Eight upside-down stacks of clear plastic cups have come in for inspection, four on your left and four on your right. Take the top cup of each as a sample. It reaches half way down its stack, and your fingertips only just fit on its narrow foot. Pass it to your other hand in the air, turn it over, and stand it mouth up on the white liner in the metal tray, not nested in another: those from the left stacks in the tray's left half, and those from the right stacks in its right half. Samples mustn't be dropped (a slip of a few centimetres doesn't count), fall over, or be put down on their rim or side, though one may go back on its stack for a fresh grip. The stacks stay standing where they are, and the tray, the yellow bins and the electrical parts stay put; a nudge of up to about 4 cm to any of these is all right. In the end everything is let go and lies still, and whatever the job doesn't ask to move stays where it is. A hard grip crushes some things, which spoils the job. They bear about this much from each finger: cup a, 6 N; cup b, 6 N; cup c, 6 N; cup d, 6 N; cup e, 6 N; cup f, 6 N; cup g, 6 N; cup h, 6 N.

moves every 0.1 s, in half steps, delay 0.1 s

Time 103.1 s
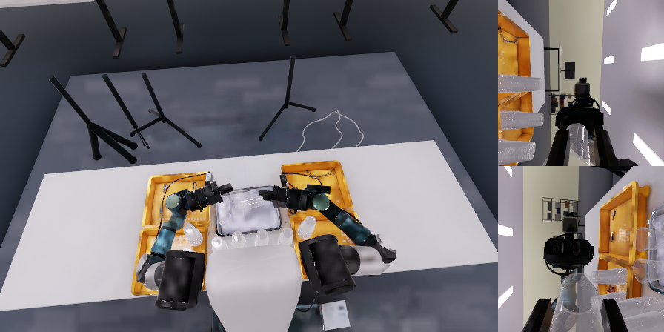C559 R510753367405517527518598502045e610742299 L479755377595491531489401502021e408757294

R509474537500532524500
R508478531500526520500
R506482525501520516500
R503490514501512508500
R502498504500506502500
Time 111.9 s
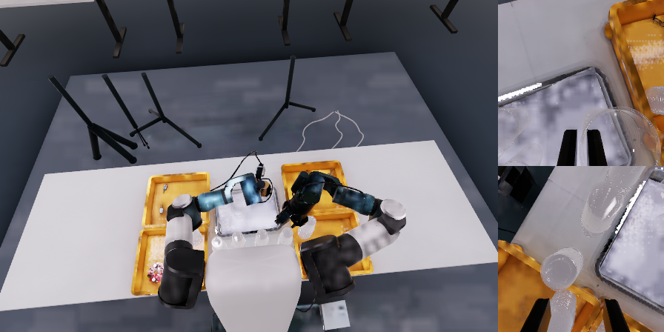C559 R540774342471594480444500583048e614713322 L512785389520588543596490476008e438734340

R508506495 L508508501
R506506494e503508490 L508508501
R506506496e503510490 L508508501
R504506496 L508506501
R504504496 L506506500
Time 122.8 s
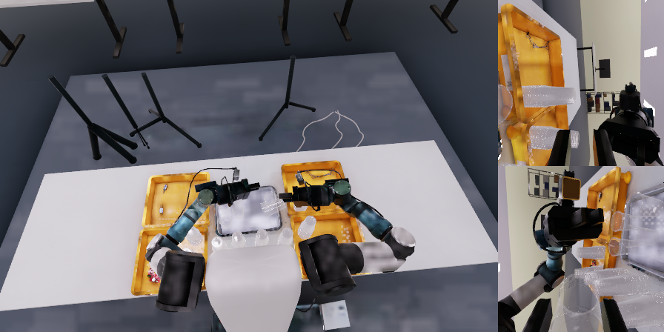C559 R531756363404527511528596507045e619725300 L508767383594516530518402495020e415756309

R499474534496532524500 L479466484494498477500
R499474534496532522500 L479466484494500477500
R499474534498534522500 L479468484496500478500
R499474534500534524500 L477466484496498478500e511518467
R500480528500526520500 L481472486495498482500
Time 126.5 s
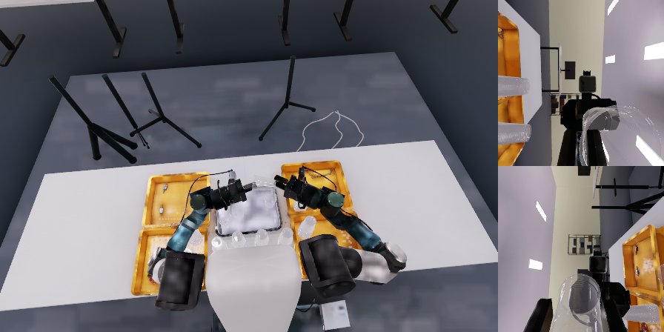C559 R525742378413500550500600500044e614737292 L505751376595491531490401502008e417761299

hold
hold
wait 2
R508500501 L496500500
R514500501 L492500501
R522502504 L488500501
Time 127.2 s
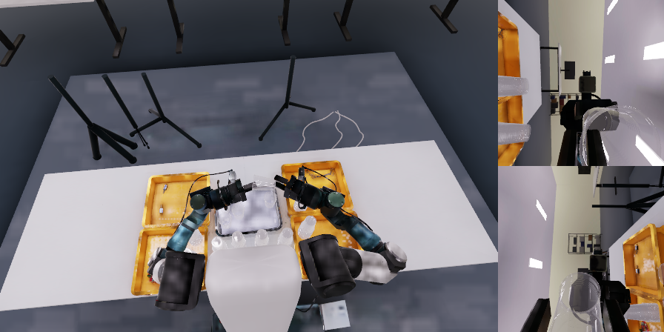C559 R525742377413500549500600500048e614737292 L505750376595491531490401502008e417761299

R526504502 L486502503
R524506500498498494500 L492506501502500506500
R518508497497492488500 L498510500503502512500
R517512493498486480500 L504512498505502518500
R517514489498480476500 L506514496508502525500
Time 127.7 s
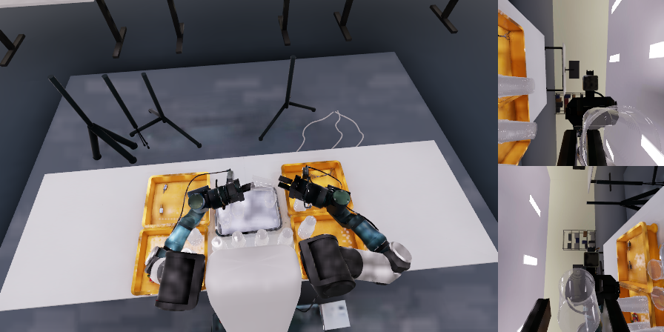C559 R530744376410508543508600499048e617731292 L503752376595497531497400500008e414758301

R519514489500478472500 L508514495510504527500
R519512489502480472500 L508514497508504527500
R519512489502480472500 L506516496508504527500
R519514489502478472500 L506516494510504527500
R519516489502478472500 L506514494508504527500
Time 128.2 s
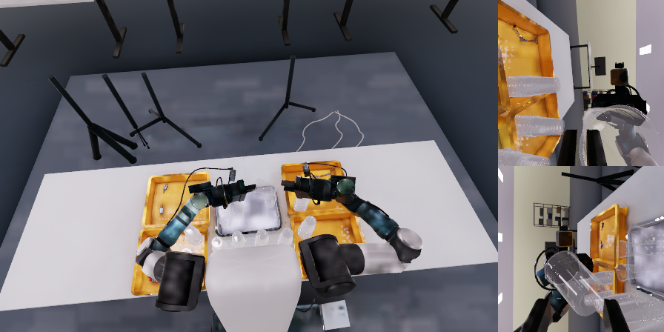C559 R534747372408528527530595503048e621718299 L505756376594516528519402493008e408752306

R519516487504478472500 L508514495508504527500
R519514487506478472500 L508514497510504527500
R517514489506478472500 L506514496510504527500
R517514489508478473500 L506514496510504529500
R519514489510480475500e497482516 L506516494508504527500
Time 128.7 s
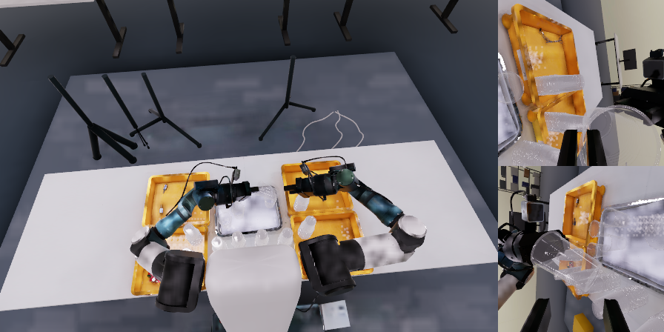C559 R539752368415552508553583517048e622708306 L507761375588539528544412485008e405744314

R519514487510478475500e497486514 L506514494508504527500e510490523
R517512489510478475500 L506516496508504527500
R517512489512478477500 L510512497508504525500
R517512487514478477500 L508514495508504527500
R517512487514478477500 L508512495510504527500
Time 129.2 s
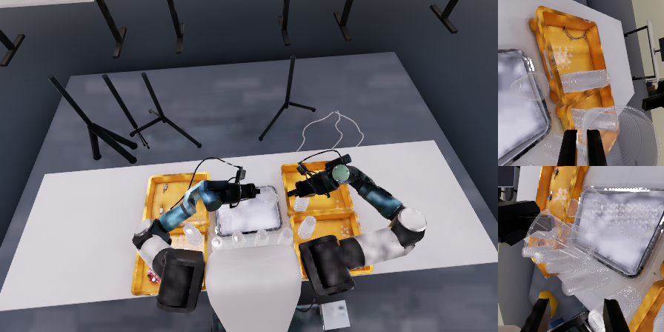C559 R543755365427569499564568535048e621703310 L508765374578556529562425479008e407741320

R517512487516478477500 L508512495510504525500
R515514487516478477500 L508512495508504525500
R515514485516476477500 L508514495508504527500
R515512485518476479500 L510512497508506527500
R517512485518478481500 L510514497508506525500
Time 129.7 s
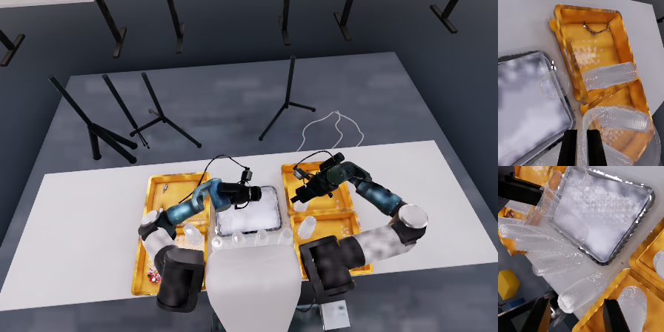C559 R548759362444583497567548557048e621698311 L509769373563571531578444472008e412738327

R517514487520478481500 L508514499508502525500
R517514487520478481500 L506516496508502527500
R517514485520478481500 L508514497508504527500
R517514485521476484500 L508514497508504527500
R517514485521476484500 L508514497508504525500
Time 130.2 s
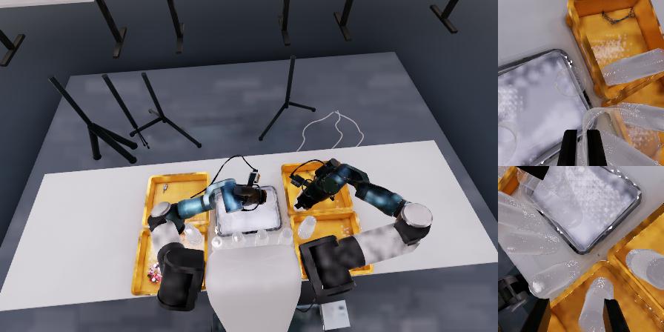C559 R552762359459591503559524577048e620690310 L511773373545582535588466466008e421735334

R517514485521478484500 L506514498508504525500
R517514483521480488500 L506514498506502525500
R519514483519482489500 L508514499506502523500
R524518480509488491500 L508514497505502514500
R520518481504494494500 L506514496503502508500
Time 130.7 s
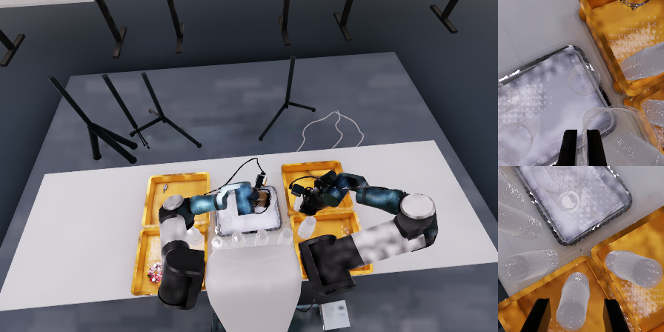C559 R557766355468594514545501590048e615671308 L513777372528588539592488462008e431733339

R517514485 L506516498
R517512483 L506516498
R517514485 L506516496
R515514485 L506516496e507518492
R515514485 L508516497
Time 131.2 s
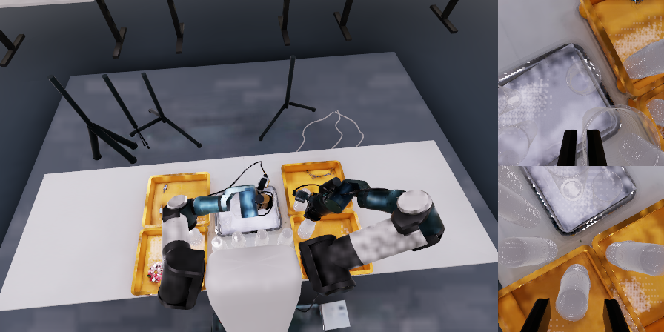C559 R561769352469594516544500590048e613666307 L514780371526588540592490461008e434734339

R517514485 L508516497
R517512485 L506516496
R515512485 L506516496
R509508491 L504510498
R509508493 L504510498
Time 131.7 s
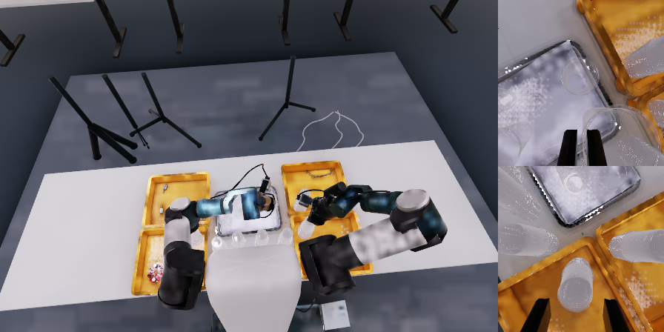C559 R565772348469594516544500590048e612664306 L516783371526588540592490462008e435737338

R511510491 L504512498
R511508491 L504512496
R511508491 L504510498
R511508491 L504510498
R509508493 L504510498
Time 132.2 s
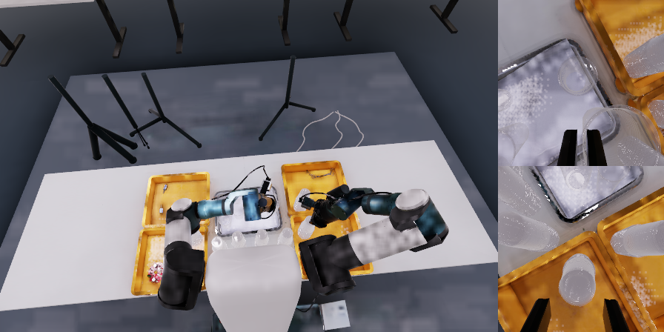C559 R568774346469594515544500590048e612663306 L517786370526588540592490462008e436738337

R506506494 L504508498
R506506494 L502508498
R508506495 L502508498
R506506494 L502508498
R506504496 L502506498
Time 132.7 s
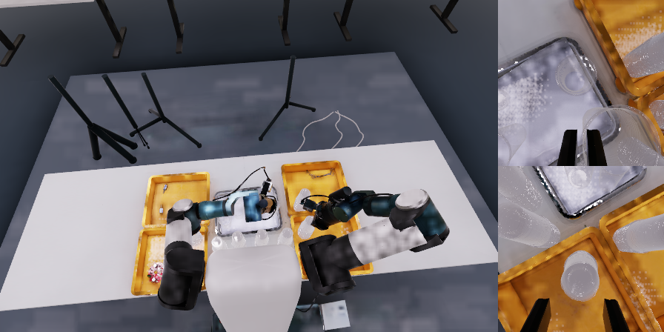C559 R569775345469594515544500590048e612663306 L517787370526588540592490462008e437739337

R506504496 L502506498
R506504496 L502506498
R504502498 L502504498
R504502498 L502504498
R504504498 L502504500
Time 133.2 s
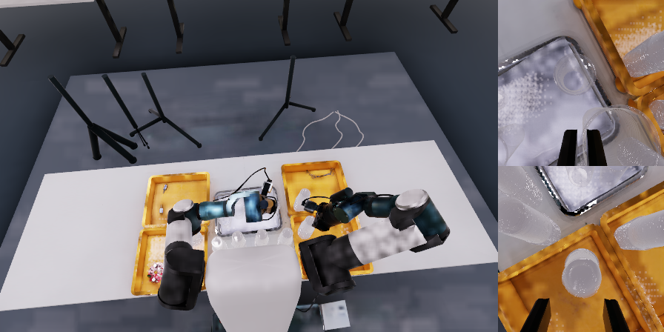C559 R570776344469594515544500590048e612663305 L518788370526588540592490462008e437739336

R504504498 L502504500
R506504498 L502504498
R506504496 L502504498
R504502498 L500504498
R502502498 L500504500
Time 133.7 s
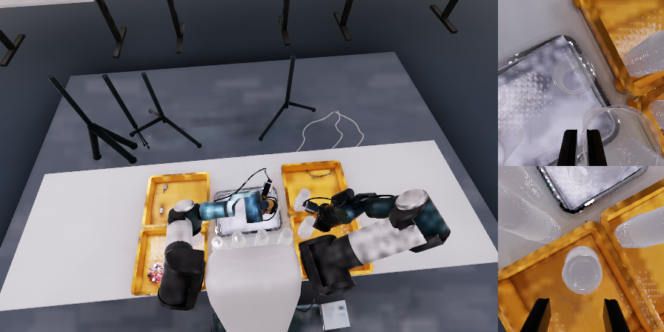C559 R571777343469594515544500590048e612663305 L518789370526588540592490462008e438739336

R504502498 L502506500
R504504498 L502506500
R504504498 L502504498
R504504498 L502504498
R504504498 L500504498
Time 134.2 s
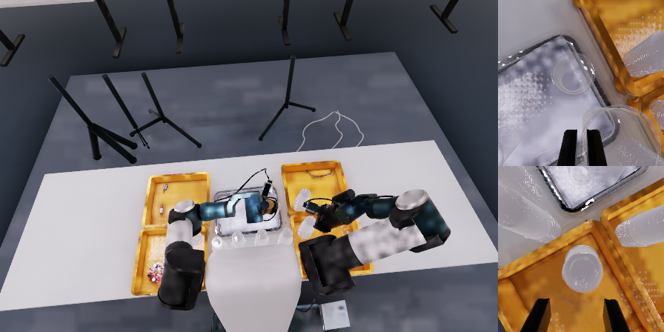C559 R572777343469594515544500590048e612663305 L519790370526588540592490462008e438740336

hold
hold
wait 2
R496502502 L500504500
R492504503 L500508500
R485506509 L500518500
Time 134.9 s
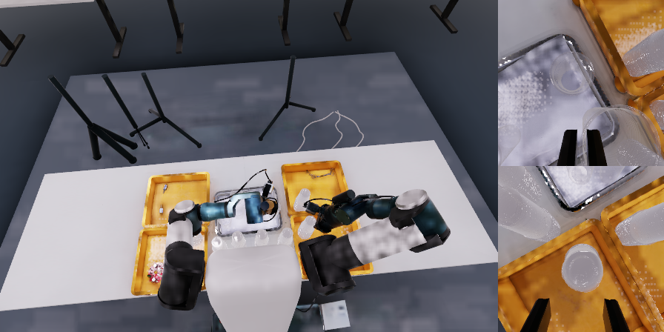C559 R571778343469594516544500590048e612665306 L519791369526588540592490462008e438740336

R481508511 L500524500
R477506512 L500526500
R477506512 L500526500
R477508514 L500526498
R479508514 L500526498
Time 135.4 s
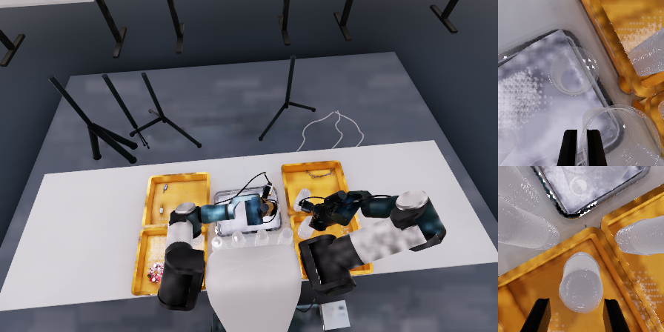C559 R566780346469594515544500590048e615671307 L519797370526588540592490462008e438742334

R479506514 L500526500
R477506514 L500526500
R477506514 L500524498
R479506516 L500524498
R487510511 L500526500
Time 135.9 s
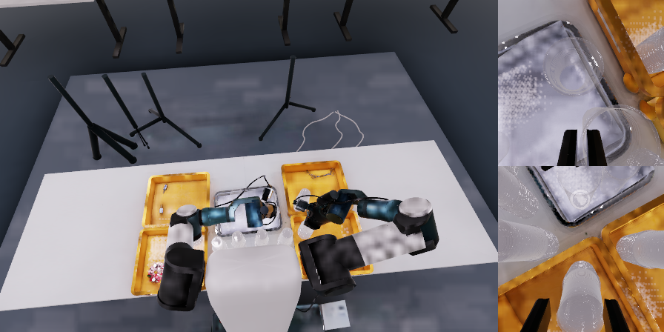C559 R562782348469594515544500590048e619681307 L519802370526588540592490462008e438744333

R493512508 L500524500
R498508504 L500516498
R500508502 L500514498
R502510500 L500516500
R502512500 L500518500
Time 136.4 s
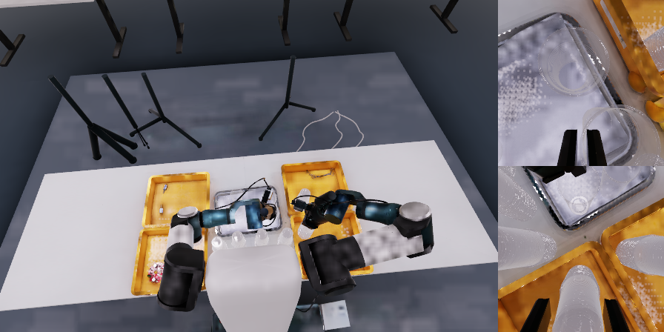C559 R561785349469594515544500590048e621687306 L519807370526588540592490462008e439746331

R502508500 L500510500
L500508498
L502510500
L500508500
hold
